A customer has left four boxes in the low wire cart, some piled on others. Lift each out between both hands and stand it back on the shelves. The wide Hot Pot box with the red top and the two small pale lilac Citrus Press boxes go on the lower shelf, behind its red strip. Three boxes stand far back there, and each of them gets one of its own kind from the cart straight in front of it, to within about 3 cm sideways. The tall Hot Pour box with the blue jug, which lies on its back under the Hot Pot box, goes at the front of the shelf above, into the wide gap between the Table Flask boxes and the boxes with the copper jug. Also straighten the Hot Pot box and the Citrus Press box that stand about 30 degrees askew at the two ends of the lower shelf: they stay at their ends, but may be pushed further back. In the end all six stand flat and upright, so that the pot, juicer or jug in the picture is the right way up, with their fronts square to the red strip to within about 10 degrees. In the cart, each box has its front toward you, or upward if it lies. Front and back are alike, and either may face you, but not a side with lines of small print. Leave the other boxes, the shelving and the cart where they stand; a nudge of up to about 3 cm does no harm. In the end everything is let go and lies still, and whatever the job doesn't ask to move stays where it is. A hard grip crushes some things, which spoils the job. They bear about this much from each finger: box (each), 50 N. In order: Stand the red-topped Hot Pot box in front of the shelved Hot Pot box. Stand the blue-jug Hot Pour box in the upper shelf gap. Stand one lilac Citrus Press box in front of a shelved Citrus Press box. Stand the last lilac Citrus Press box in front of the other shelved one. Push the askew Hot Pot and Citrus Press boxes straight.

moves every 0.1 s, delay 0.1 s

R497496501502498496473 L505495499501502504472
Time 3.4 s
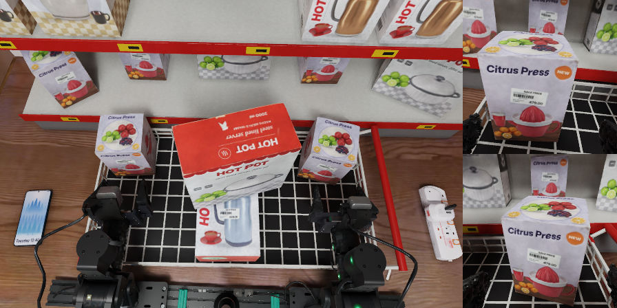C565 R566669305503510600600498497090 L441673309499516599600494502089

R494492502504495492473 L510490498502503509472
R490487503506492486487 L516482496504505516487
R485487503507489482500 L516474495506505521500
R484488503507488479500 L513468494508505523500
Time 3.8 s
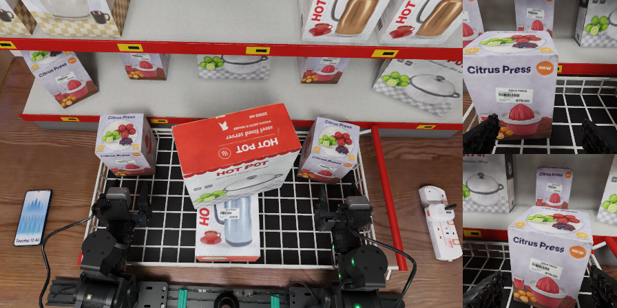C565 R565665306499503600599489501063 L446673309504516599600502495062

R484489503508487478500 L511466493509504525500
R484491503507486477500 L511469494508505526500
R486496501504489483500 L505476496507502519500
R488501500501491490500 L499482497505500511500
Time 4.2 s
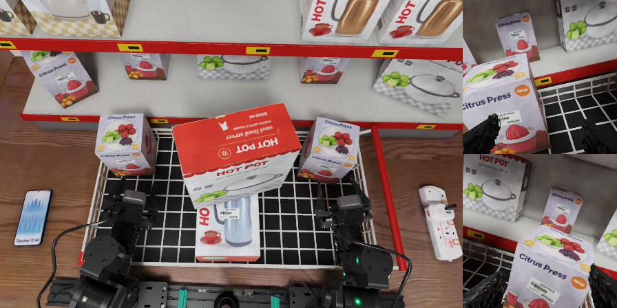C565 R562660307490496599594468509063 L452667307510511599596525488062

R492501499501494495500 L497487498504499506500
R496501500500497498500 L498486498504499503500
R497501500 L499487498504499501500
R498501500 L499487498503500500500
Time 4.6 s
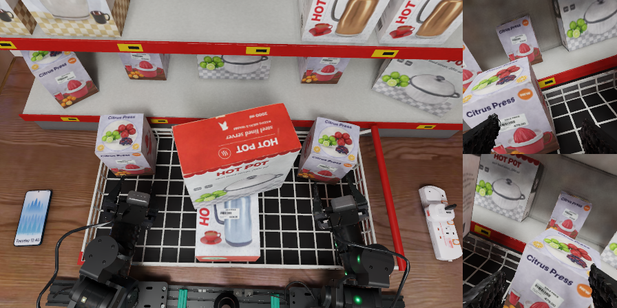C565 R560660307484496599592462513063 L451666307509510599594532488062

L499489498
L500493499
L500498500
hold
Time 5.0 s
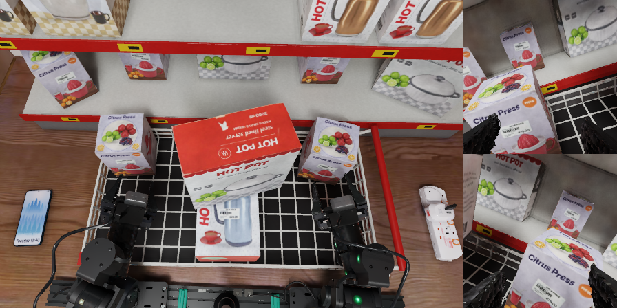C565 R559661307484497599591462514063 L451663306509508599594532489062

hold
R497495501502497496500 L506495501501501505500
R495490502503495492500 L511489502501503509500
R491487502505492486500 L516485501502505516500
R488480501508490482500 L516484499503505520500
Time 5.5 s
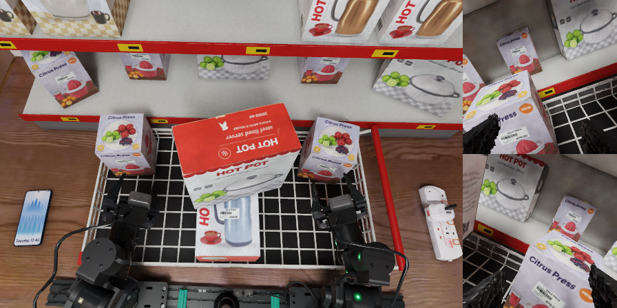C565 R559661308481497598589458516063 L454660306512507599592537486062

R486474501511488479500 L515485497505506523500
R486473500513486478500 L513486495506506524500
R486476500513486478500 L512487494506507525500
R485478499512485477500 L513487493507508525500
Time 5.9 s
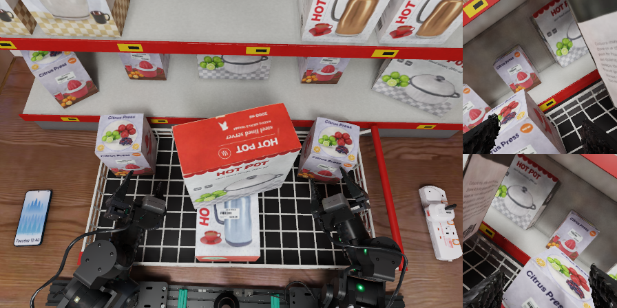C565 R556656309468493595576438521063 L460654304520504598579559482062

R484478499512485477500 L513488492507509526500
R485477499513485477500 L515488491507510526500
R485477499514485477500 L516488490507511525500
R486478499514485477500 L517487489507512525500
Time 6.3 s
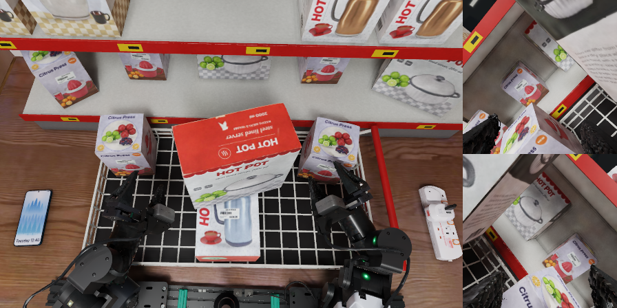C565 R552653309455494589559423524063 L462651302525503597563576482062

R486478499514485477500 L517488488507512525500
R487477499515486476500 L518487487508513524500
R487477499515486476500 L518488487508513524500
R488478499516486476500 L518489486508513524500
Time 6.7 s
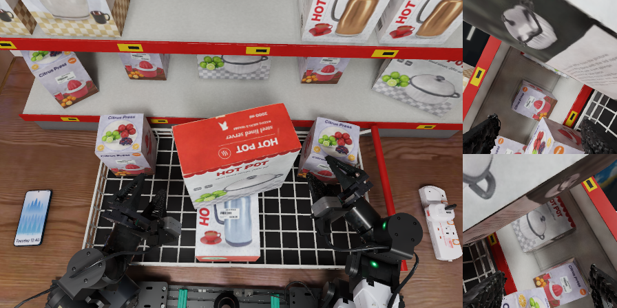C565 R548648310440498580535409524063 L466646298536503593537591483062

R488477499517486477500 L519488485508512524500
R488476499517487477500 L519489485508512525500
R488476499516488479500 L515491489507509522500
R489476499517489481500 L511493492506505520500
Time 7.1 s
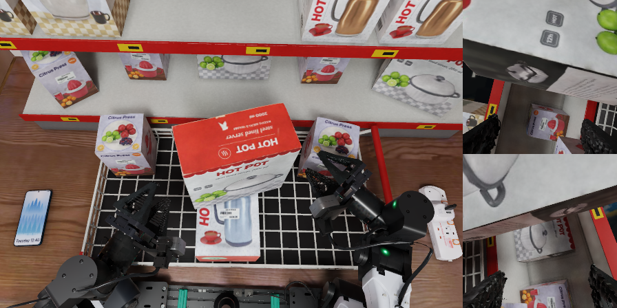C565 R545644311431505572513403519063 L471641292549503587514598488062

R491481499514492486500 L507498497504502514500
R494486498510495491500 L502501501502499509500
R496489498507497495500 L499505504500497505500
R496489498505498497500 L500505503499498503500
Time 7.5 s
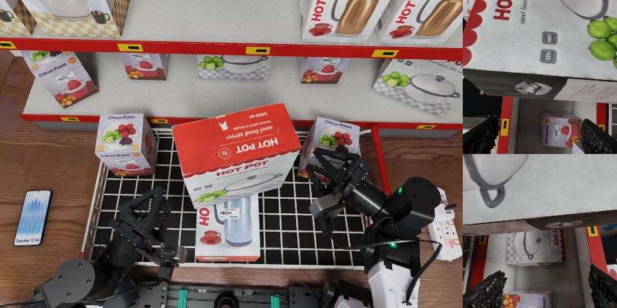C565 R544642311428507569501401512063 L473639290552504585504600493062

R497489498504498499500 L502505503
R497489499503499499500 L503505502
R498491499 L502504502
R499494499 L501502501
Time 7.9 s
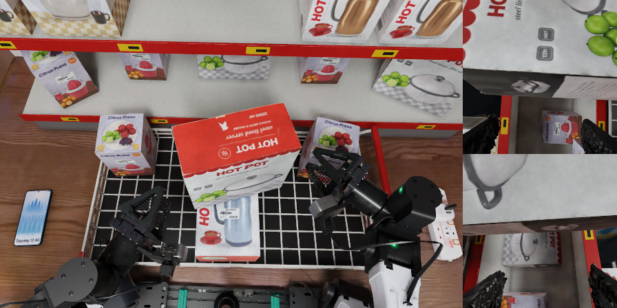C565 R543641311427506568500400509063 L473640291551505586502600493062

R500498500
hold
hold
R496499509500499500500 L499500510
R491499517500498500500 L498499519
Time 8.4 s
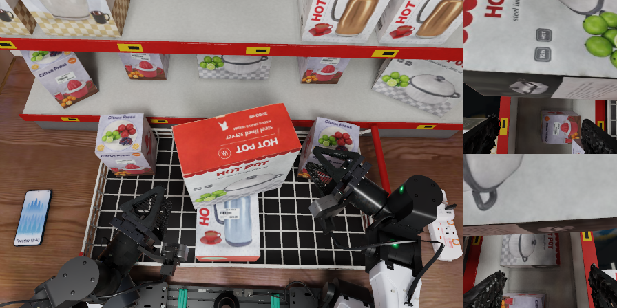C565 R542640311426506567499400508063 L472640292548506587501600492062

R487500524500498501500 L503499525500503500500
R487503527498499501500 L513502523500509501500
R493503520497501501500 L516505512499512501500
R493502517498502501500 L517509509498511501500
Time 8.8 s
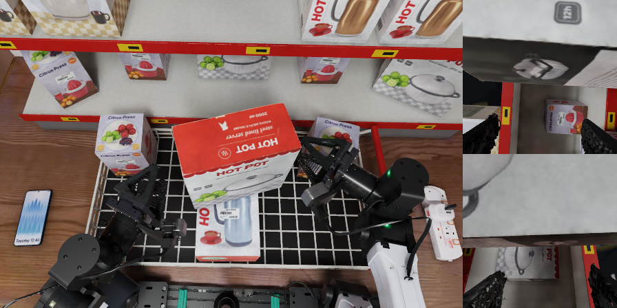C565 R538640317422506562499400508063 L470638301543505590503600493062

R491499514 L517507509500509500500
R492501512499502501500 L513508509499506501500
R494501508498503501500 L512511507498504502500
R494498505498503501500 L511508504499503501500
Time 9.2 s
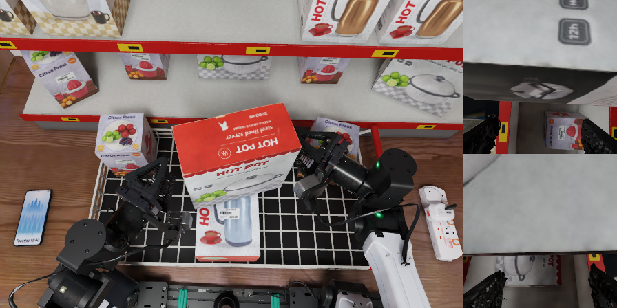C565 R534641320421506561498400508063 L474638305549505587502600493062

R495497504 L510506503
R496497502499502501500 L508506501
R497498499 L507505500499501501500
R495497496499500501500 L507504499
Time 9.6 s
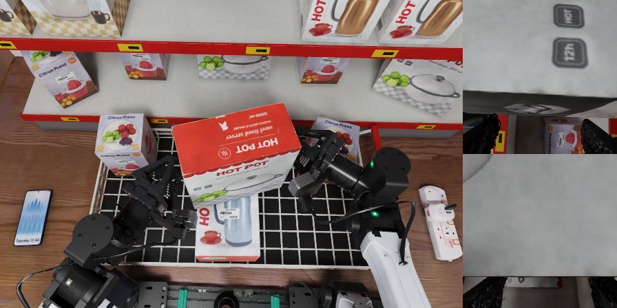C565 R532640321422507562499400509063 L478639305552506585501600492062

R494496494500498501500 L507502499500502500500
R493496493500497501500 L507500499
R493496493500497501500 L507500498
R493496493501497501500 L506500498
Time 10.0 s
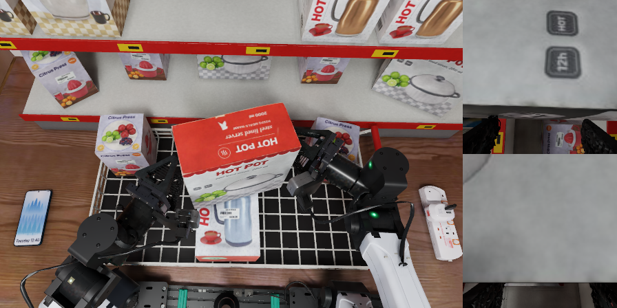C565 R532640321422507563499401510063 L478639305550507586501600491062

R494495493501496501500 L506500498500503500500
R494496492501496501500 L506500497500504500500
R494495492501496501500 L506500497500504499500
R494495492501496501500 L506499497500504499500
R494496493501496501500 L506500497500504499500
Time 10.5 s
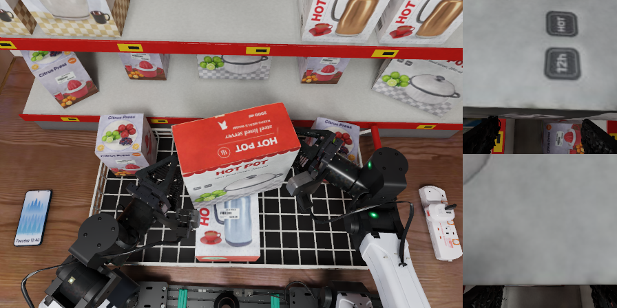C565 R532640321423507563499401511063 L478639306550507586501600491062

R495496493502496500500 L506500497500503499500
R495497493502497500500 L506500498500503500500
R486497483501489501500 L515503493499509500500
R477498473500482501500 L525507488498516500500
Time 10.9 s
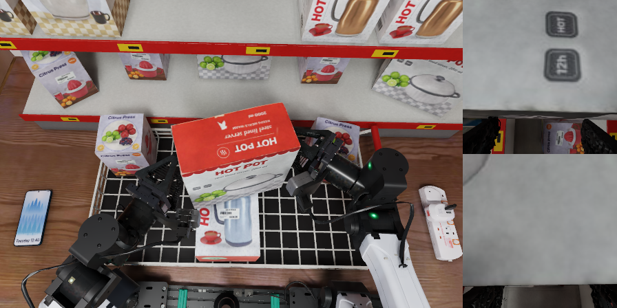C565 R531640321422507563500401510063 L478639306549507587501600491062

R477492473502482501500 L524496487500516499500
R479485473504482501500 L523487486502515498500
R479476473505482501500 L523479486502515498500
R479468473505482501500 L523471486502515498500
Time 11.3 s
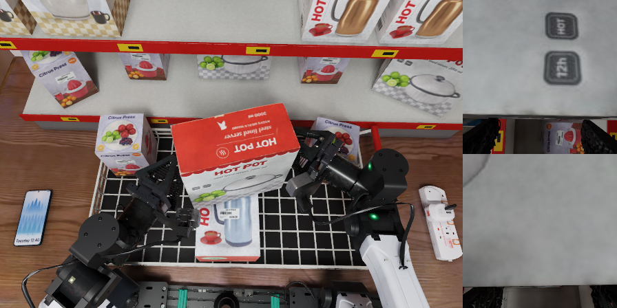C565 R531640320422507563500401511063 L478639306549508587500600491062

R479459473506482501500 L523463485502516498500
R479452473507482501500 L523459484503516497500
R479461473507482501500 L524467484503517497500
R480471473507482501500 L524477484503517497500
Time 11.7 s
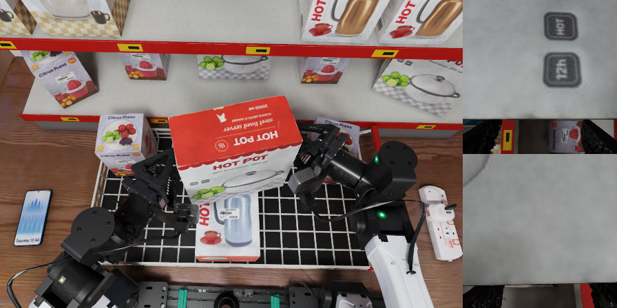C565 R531632320422507562500401511063 L478632306548509587500600490062

R480482473506483501500 L524487485502517497500
R480484474505483501500 L524489485501517497500
R480484474505483501500 L524489485501517497500
R480485474505483501500 L524489485501517497500
R480485474505483501500 L524489485502517497500
R480485474505483501500 L524489485501517497500
R480486485505485501500 L523487495503517498500
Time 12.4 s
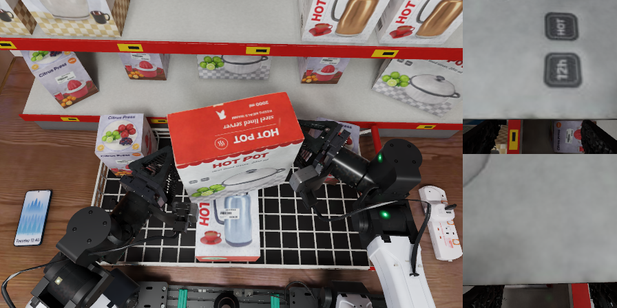C565 R531630320422507562500401510063 L478630306548508587500600491062

R480488496505487502500 L521485506505518498500
R479488507506490502500 L523483518507521499500
R480490515505493502500 L528482520508525499500
R482491511504494501500 L532482508507527499500
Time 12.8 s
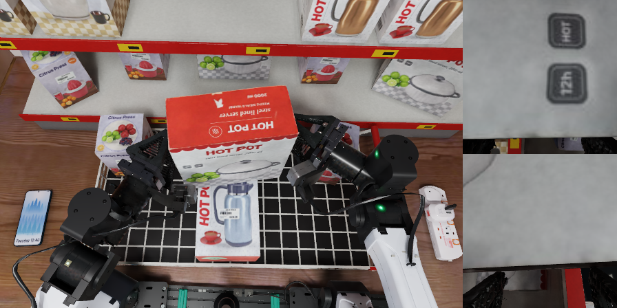C565 R530629325422503563500400506063 L475630319545506589500600494062

R483490512504496501500 L536480505508530500500
R482487515506498502500 L537476507510531500500
R482485515507498502500 L538472506511531500500
R481494517505498502500 L539478506510532501500
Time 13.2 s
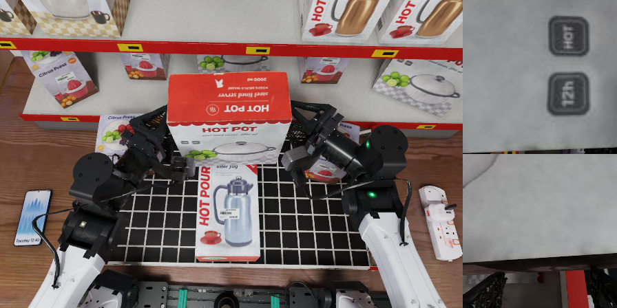C565 R530630333428501569501400503063 L475631332549504587500600495062

R480498518505499502500 L541481506511533502500
R480496512505497501500 L541480496510532502500
R480508507502497501500 L542488489509531502500
R480517504502496501500 L543492486509531501500
